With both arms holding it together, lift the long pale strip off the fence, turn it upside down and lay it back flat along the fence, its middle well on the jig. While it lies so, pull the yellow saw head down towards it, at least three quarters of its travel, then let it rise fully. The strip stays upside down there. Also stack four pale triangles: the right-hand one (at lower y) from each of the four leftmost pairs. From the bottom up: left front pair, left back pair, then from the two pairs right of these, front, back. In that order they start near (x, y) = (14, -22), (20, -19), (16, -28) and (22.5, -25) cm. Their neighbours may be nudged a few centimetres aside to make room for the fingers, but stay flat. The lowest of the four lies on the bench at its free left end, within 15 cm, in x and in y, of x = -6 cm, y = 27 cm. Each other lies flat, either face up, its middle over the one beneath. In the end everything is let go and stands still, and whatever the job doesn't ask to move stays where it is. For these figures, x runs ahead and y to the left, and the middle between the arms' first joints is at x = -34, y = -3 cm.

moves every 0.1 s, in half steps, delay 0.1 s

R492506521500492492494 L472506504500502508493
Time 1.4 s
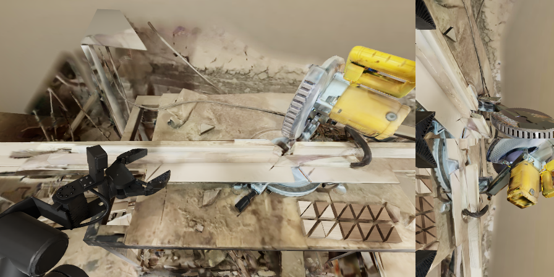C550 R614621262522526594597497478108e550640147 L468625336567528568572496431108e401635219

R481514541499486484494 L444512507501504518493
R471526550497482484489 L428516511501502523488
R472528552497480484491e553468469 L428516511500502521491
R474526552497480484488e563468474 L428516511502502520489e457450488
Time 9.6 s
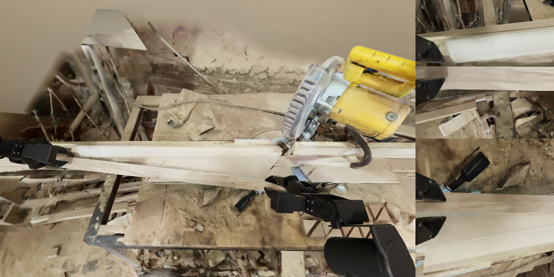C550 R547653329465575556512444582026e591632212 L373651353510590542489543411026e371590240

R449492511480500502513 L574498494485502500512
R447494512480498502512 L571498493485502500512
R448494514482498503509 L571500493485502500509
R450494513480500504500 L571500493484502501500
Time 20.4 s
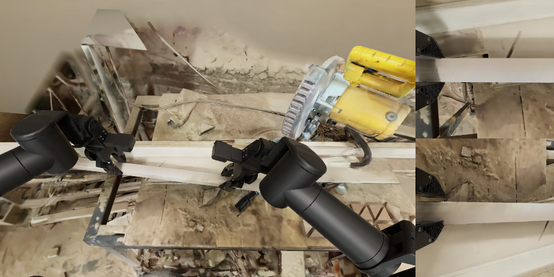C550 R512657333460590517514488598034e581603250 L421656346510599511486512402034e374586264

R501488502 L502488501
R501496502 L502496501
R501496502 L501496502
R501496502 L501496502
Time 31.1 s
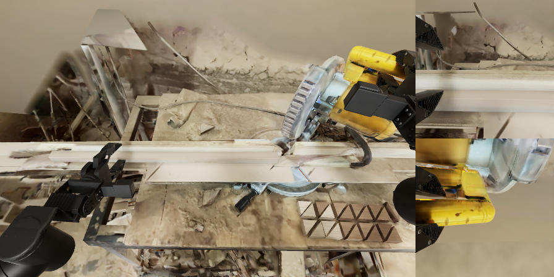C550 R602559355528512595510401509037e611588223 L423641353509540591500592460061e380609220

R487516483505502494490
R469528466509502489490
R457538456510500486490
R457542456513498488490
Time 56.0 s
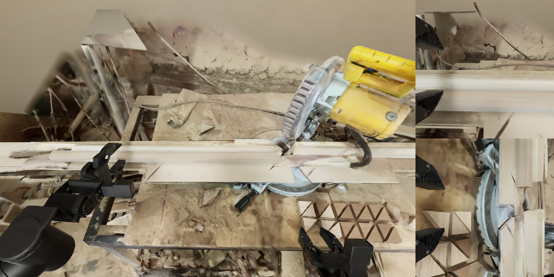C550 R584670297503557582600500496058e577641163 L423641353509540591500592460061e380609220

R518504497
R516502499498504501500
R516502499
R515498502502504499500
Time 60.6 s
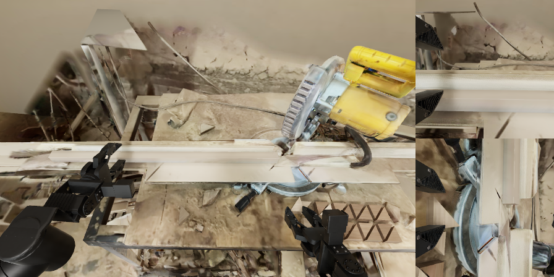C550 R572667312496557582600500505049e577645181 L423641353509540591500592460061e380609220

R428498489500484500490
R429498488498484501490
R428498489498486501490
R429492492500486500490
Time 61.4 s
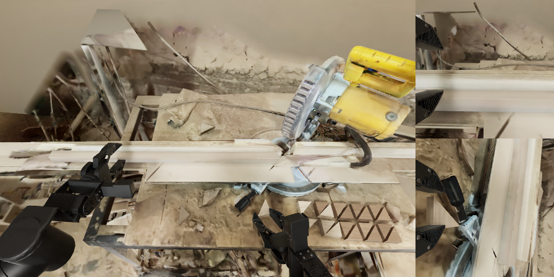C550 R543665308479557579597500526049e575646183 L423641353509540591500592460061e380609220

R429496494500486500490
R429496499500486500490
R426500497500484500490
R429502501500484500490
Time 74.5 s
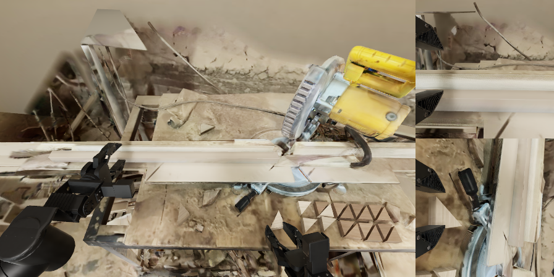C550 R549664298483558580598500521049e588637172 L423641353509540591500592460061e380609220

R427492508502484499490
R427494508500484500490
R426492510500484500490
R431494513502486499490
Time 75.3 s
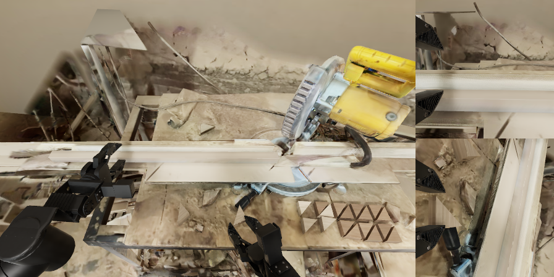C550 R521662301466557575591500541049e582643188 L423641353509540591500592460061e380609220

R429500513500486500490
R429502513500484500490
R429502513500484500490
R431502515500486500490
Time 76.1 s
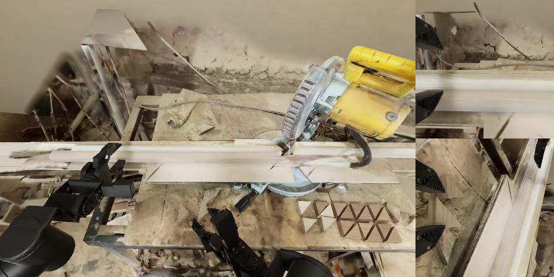C550 R492663306451557566581500559049e573645207 L423641353509540591500592460061e380609220

R431502513500484500490e487488552
R435506513501486498490e492486550
R441510512501486498490
R462522505500490500490
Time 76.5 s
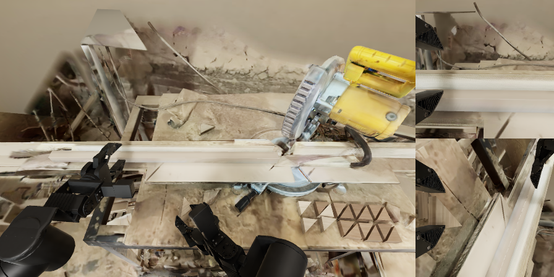C550 R478664309445557561574500567049e570643215 L423641353509540591500592460061e380609220

R487534504
R500534500
R501526498
R502514499
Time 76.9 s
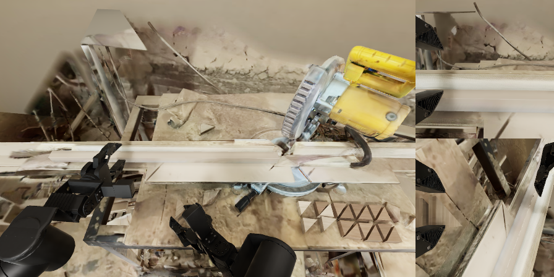C550 R476668309444556560573500568049e570643216 L423641353509540591500592460061e380609220

R501510498
R502506499499500498514
R502504499499500498510
R508478491499500498508e511492509
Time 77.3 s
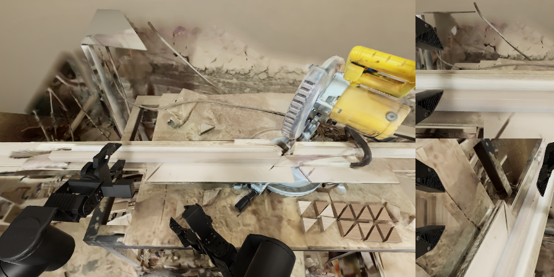C550 R476669309444557560573500568053e570643216 L423641353509540591500592460061e380609220

R514448485e512490513
R520426490
R520426490
R511454495
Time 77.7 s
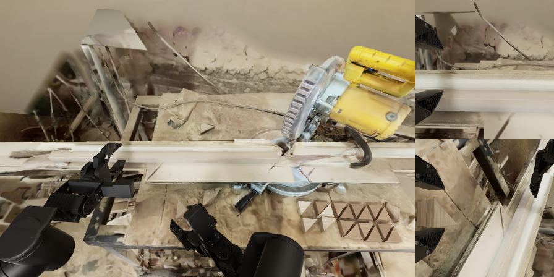C550 R479658305444558559573500569058e571642218 L423641353509540591500592460061e380609220

R502482501e506496505
hold
hold
hold
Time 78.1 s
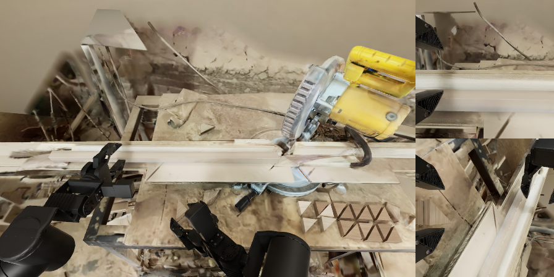C550 R479656305444557560573500568058e572641218 L423641353509540591500592460061e380609220

hold
R532504496500506500500
R560508490500512500500
R572508489500514500500
R569508487499514502500
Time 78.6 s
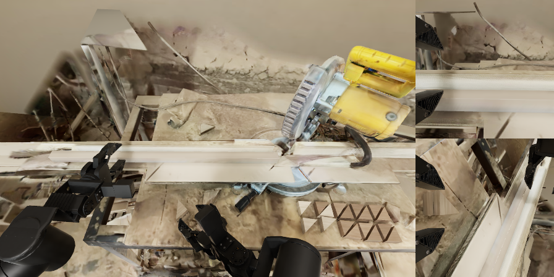C550 R489657304448557563577499564058e576641213 L423641353509540591500592460061e380609220

R570508489499516502500
R571510487500516500500e542490452
R569508487500514500500e544488451
R572510489500514500500
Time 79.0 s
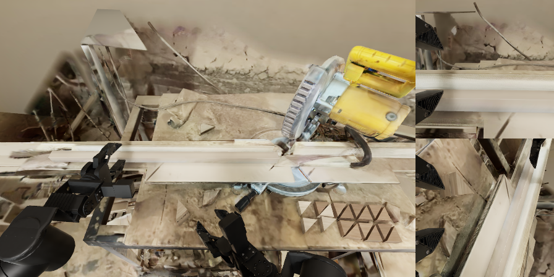C550 R504659302455557569584499555058e584640202 L423641353509540591500592460061e380609220

R569508487500514500500
R571510485500514500500
R571508487500514500500
R571510487498514501500
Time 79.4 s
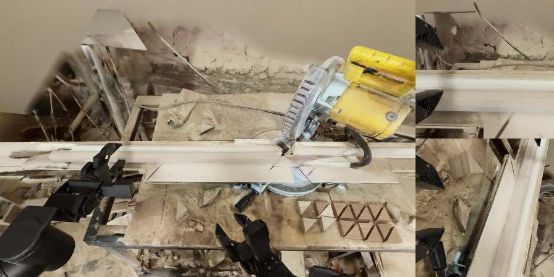C550 R516660300461557573588499547058e590638193 L423641353509540591500592460061e380609220

R569508487498514501500
R571508487500514500500e512486444
R570508489500514500500e510486445
R570510489498516501500
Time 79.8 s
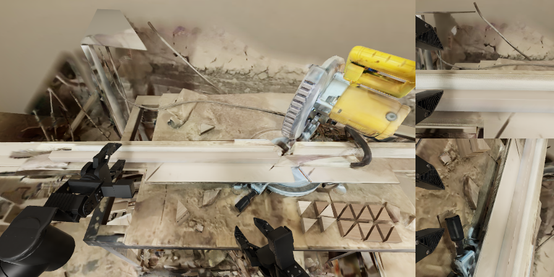C550 R531662298469557576592500538058e594634183 L423641353509540591500592460061e380609220

R570510491500514500500
R572510491500514500500
R575514492498516501500
R574512494498516501500
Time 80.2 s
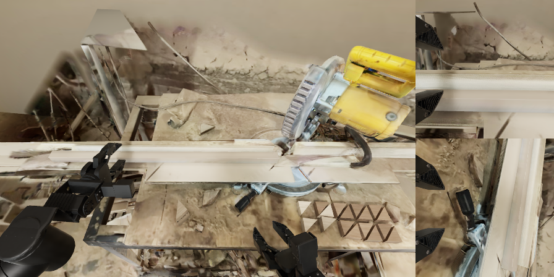C550 R547663297478557579596500527058e598629173 L423641353509540591500592460061e380609220

R572512495500514500500
R572512495500514500500
R574514496498514499500e498492473
R572512497498514501500e495496476
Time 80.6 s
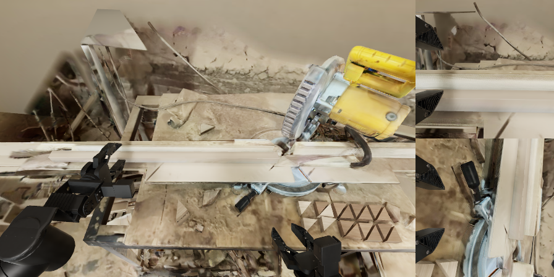C550 R560665297485557581598500519058e599625167 L423641353509540591500592460061e380609220

R573510501500516500500
R575512498500516500500
R575510498500516500500
R572512497498516501500
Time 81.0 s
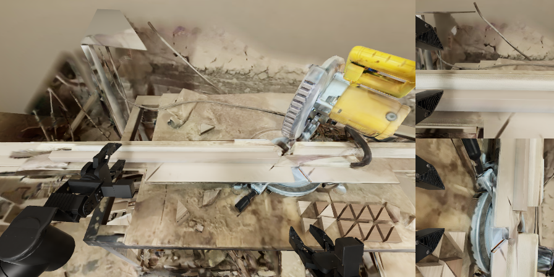C550 R577667297495557582600500507058e599623163 L423641353509540591500592460061e380609220

R572512497498514501500
R575510498500514500500
R544506499500510500500
R537506497498508501500e493506496
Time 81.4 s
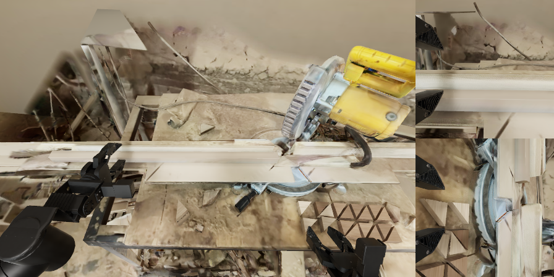C550 R589668297501557582600500498058e599622162 L423641353509540591500592460061e380609220

R542506500500508500500
R546506501500510500500
R525504499
R521502500500504500500
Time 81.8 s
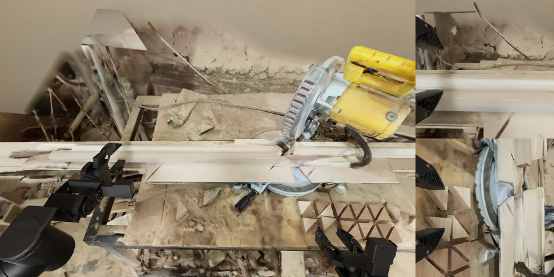C550 R597670297506558582600500493058e598623161 L423641353509540591500592460061e380609220

R523502499500506500500
R523502499
R519502501501504502500
R516502499
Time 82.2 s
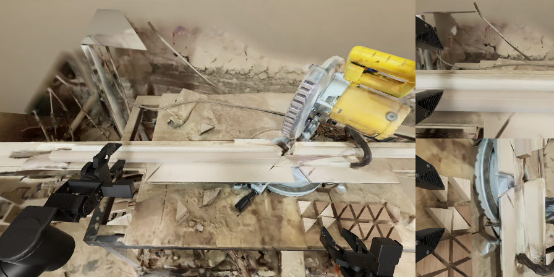C550 R601670297508557581599500490058e598623161 L423641353509540591500592460061e380609220

R515502500500504500500
R512502498
R513500500
R511500501501502502500
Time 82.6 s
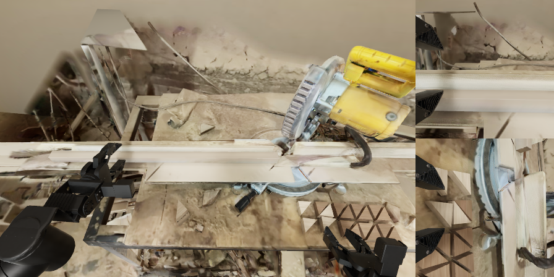C550 R603670296510558581599500488058e598623161 L423641353509540591500592460061e380609220

R509498501
R502498501
hold
hold
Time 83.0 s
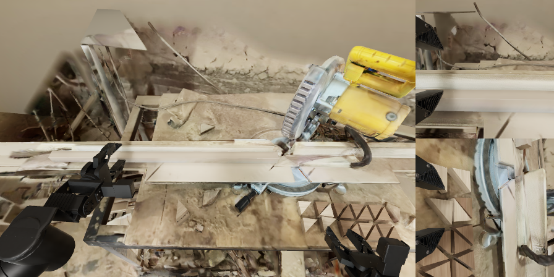C550 R604671296510558581599500488058e597624162 L423641353509540591500592460061e380609220

R492506502502516499491
R484514503502532499491
R461520503501532502485
R462516505501532502489
R464516507501534504481
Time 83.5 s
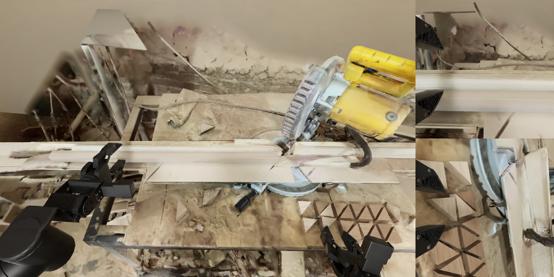C550 R602674296531557576593499463044e588634165 L423641353509540591500592460061e380609220

R465516509501534504485
R477520515501522502490
R490522522501514502500
R508524525500508500500e477518528
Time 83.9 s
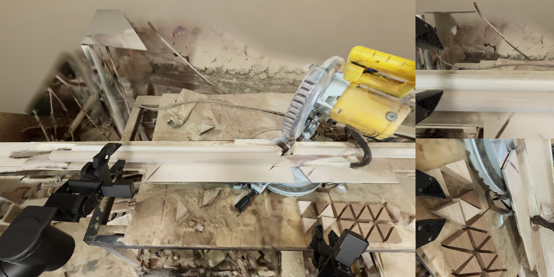C550 R598678298543558569585500447030e578643171 L423641353509540591500592460061e380609220

R511526530
R510516518500500500482
R502504508502500499482
R499500502502500499487
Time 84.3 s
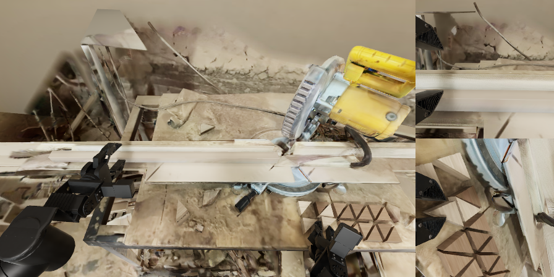C550 R600681302545557569584500445017e575645175 L423641353509540591500592460061e380609220

R498502499500500500495
hold
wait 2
R498502499498500501507
hold
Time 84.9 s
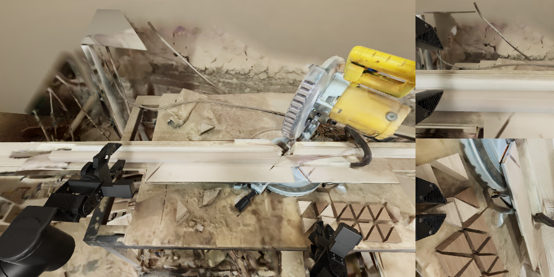C550 R600681302545557569584500445016e575645175 L423641353509540591500592460061e380609220

R497502489
R496502478
R499502482
R501502491
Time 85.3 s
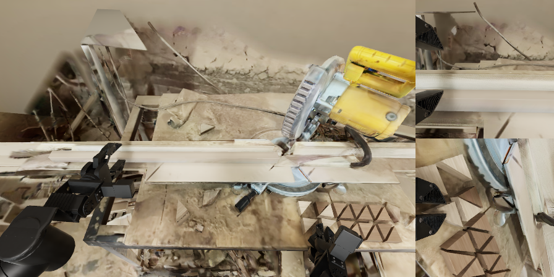C550 R599682299545558568584500445014e575645173 L423641353509540591500592460061e380609220

R504494501502500499517
R504492501502500499517
R506472500502498499513
R506452498502494499505
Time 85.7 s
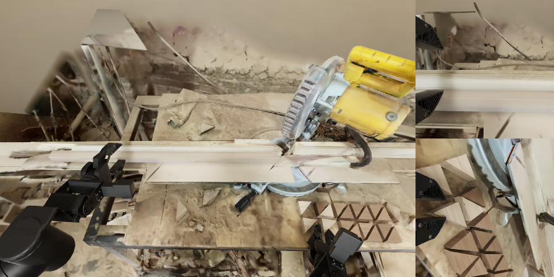C550 R599681299543558569584501446028e577643171 L423641353509540591500592460061e380609220

R514452498501482498511
R520464496501470498510
R529474491501464498517
R528480489499464496512
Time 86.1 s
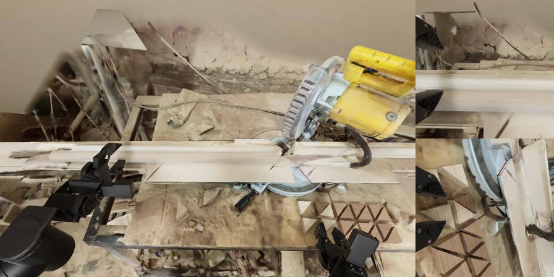C550 R600674299528557577594502465041e586636167 L423641353509540591500592460061e380609220

R528480487499464496517e555440469
R526480488499464498512e550440470
R524488491499482496508
R518496497
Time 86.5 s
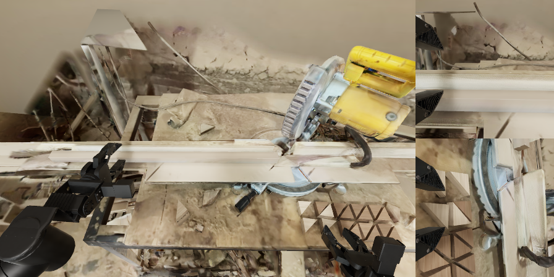C550 R604670297511558581599500487056e595626162 L423641353509540591500592460061e380609220

hold
hold
hold
R504498501
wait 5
R502508520
R501518539
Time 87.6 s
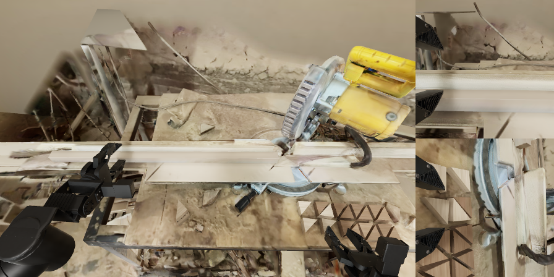C550 R605671298512558581599499487057e596626164 L423641353509540591500592460061e380609220

R496524549
R497524551
R497522551
R497522551
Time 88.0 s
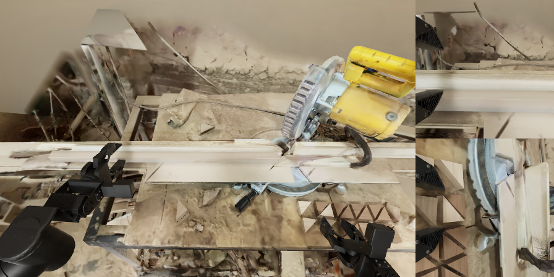C550 R606676308512558581599499486057e596630172 L423641353509540591500592460061e380609220

R495524533
R495528512
R496522507
R495516512
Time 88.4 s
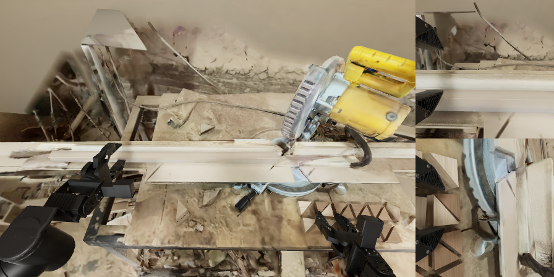C550 R606680312511557581599499487057e595633177 L423641353509540591500592460061e380609220

R493506511501500502478
R491504505501500502478
R494502502501498502483
R494502500501498502487
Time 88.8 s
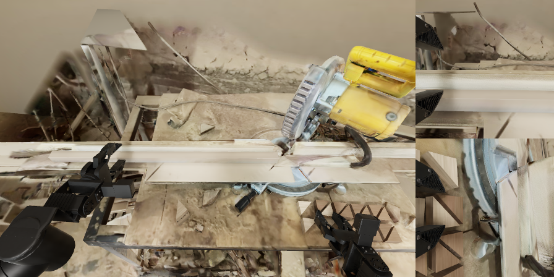C550 R606681313511557581599500487049e594634178 L423641353509540591500592460061e380609220

R498478499500500500487
R498452499500500500487
R499432502
R501430504e505498509
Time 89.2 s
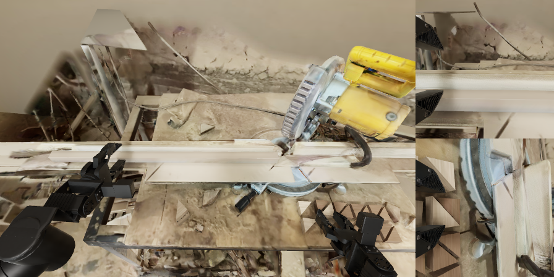C550 R605675313511558581599500487049e595633178 L423641353509540591500592460061e380609220

R501456504e498504507
R500480506
R497498503
R496498501
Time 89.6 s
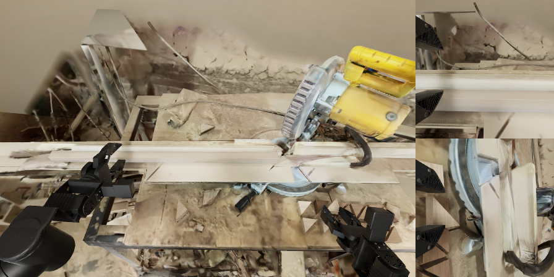C550 R605669313511557581599500487049e595633179 L423641353509540591500592460061e380609220

R496498501
R496498501
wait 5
R472494496500494500490
R442488495500490500490
R431488492500488500490
R428490491500486500490
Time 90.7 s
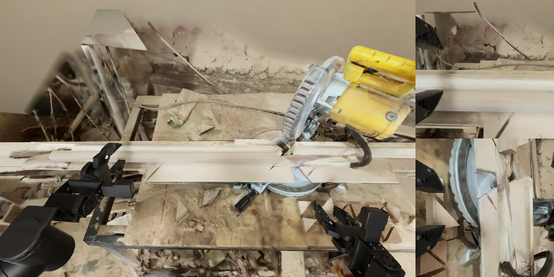C550 R598667313507557582600500492049e595633179 L423641353509540591500592460061e380609220

R430490490498486501490
R430490490498486501490
R431486494499486498490
R429486494499486498490
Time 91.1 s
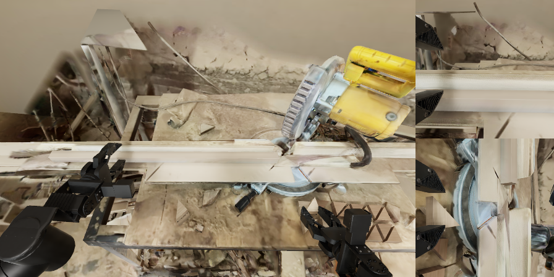C550 R584665311499557582600500501049e594633178 L423641353509540591500592460061e380609220

R429484494500488500490e486514508
R429484494502488499490e484516509
R430484496502486501490
R431488494500486500490
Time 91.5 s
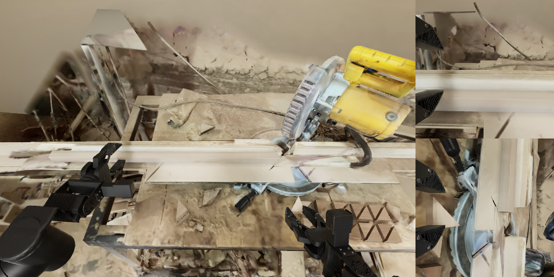C550 R569661310491557582599500511049e592635180 L423641353509540591500592460061e380609220

R431484494500486500490
R429482494500486500490
R430486496500488500490
R428486497502488499490
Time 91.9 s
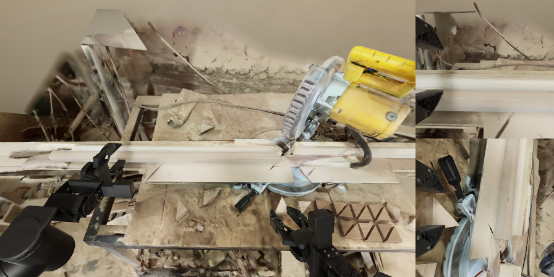C550 R555659308483558580598500520049e591637184 L423641353509540591500592460061e380609220

R428488497502486499490
R428490497500486500490
R430490498500486500490
R427490501500486500490
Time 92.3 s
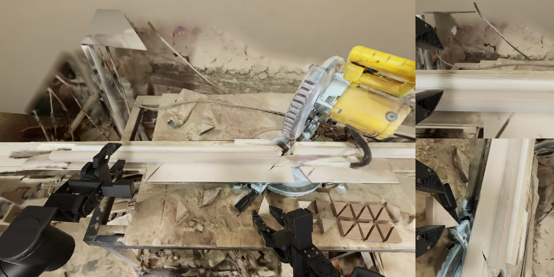C550 R539657307475558578595500531049e587640190 L423641353509540591500592460061e380609220

R430494503500486500490
R425496502502486501490
R430500503502486499490
R427502501500486500490
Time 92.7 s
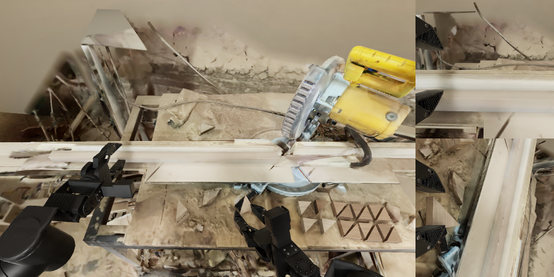C550 R526656307468557576592500539049e584641195 L423641353509540591500592460061e380609220

R430502504500486500490
R430504504500486500490
R430504504499486498490
R428504505499486498490e489496545
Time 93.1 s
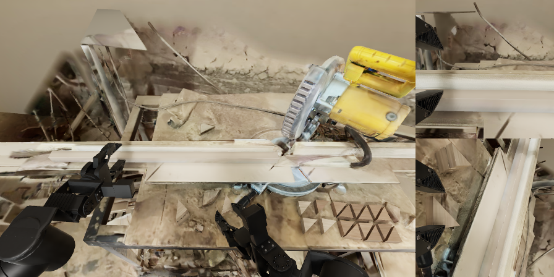C550 R510656308460557572587500549049e580643204 L423641353509540591500592460061e380609220

R429502507500488500490e491492547
R430504504500488500490
R428504503500486500490
R430502504499486498490
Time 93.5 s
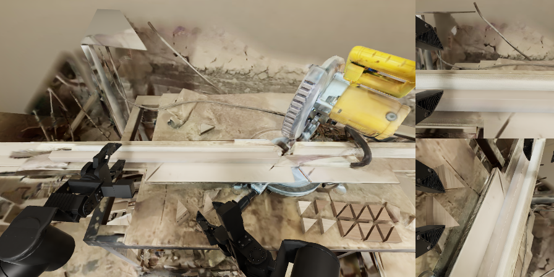C550 R495656309453557568582501557049e576642212 L423641353509540591500592460061e380609220

R430502504499486498490
R428502505500486500490e487486546
R434506503500488500490e493482544
R441510505501488498490
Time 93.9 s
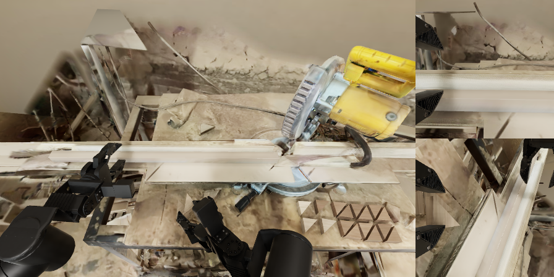C550 R481656309447557563577501564049e572641219 L423641353509540591500592460061e380609220

R463524503501492498490
R484536503
R499536498
R501526498
